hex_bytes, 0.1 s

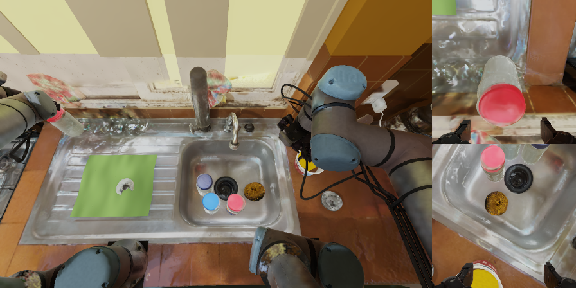R 258 575 273, 5 100 3, -51 0 86, 88. L -633 588 441, -1 88 47, -100 0 -1, 87. Camera 754, 1 90 44, 100 -1 0

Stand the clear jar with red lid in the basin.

8008008008008008000018177FB832800800800000
